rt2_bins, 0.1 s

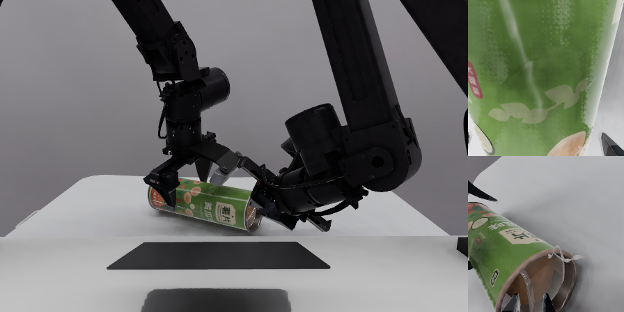R 247 -52 47, 71 51 -48, 10 -76 -65, 16. L 328 65 46, 26 0 -96, -83 51 -23, 88. Camera -319 -10 267, 97 -1 -23, -1 -100 0

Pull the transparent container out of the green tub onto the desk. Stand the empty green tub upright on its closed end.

0 128 128 128 128 128 128 209 128 128 128 128 128 128 0
